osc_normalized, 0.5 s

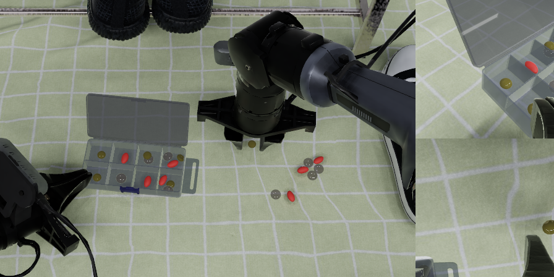R 329 -80 27, -2 -1 -100, -12 -99 2, 23. L 270 144 31, 61 -65 -45, -72 -69 1, 0. Camera 12 -1 714, 42 -3 -91, -1 -100 2

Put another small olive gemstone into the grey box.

[0.002, 0.000, -0.068, 0.000, 0.000, 0.000, 0.52, 0.000, 0.000, 0.000, 0.000, 0.000, 0.000, 1.00]
